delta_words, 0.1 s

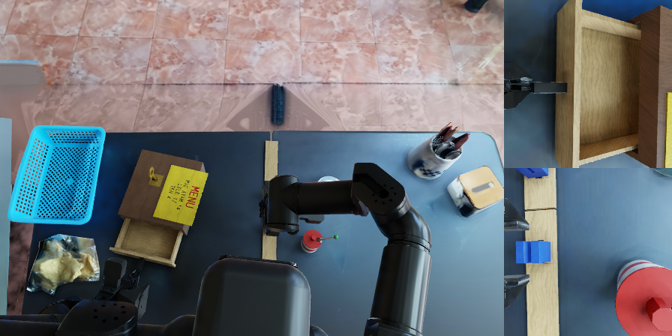R 70 1191 326, -7 100 -1, -4 -1 -100, 43. L -344 1223 177, 14 80 59, 97 0 -23, 1. Camera 1257, 1 92 40, 100 -1 0

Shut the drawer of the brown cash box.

R right 0 open 1 L right 12 up 3 away 34 tipaway 1 tipright 1 open 1
